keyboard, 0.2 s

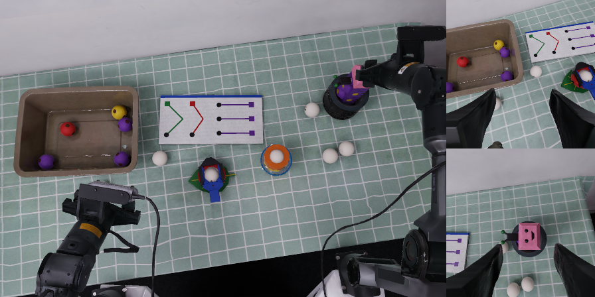R 328 737 343, -3 86 50, 100 2 3, 55. L -226 771 93, 9 74 67, 98 4 -17, 65. Camera 1002, 0 97 23, 100 0 0

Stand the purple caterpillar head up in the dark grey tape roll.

esc
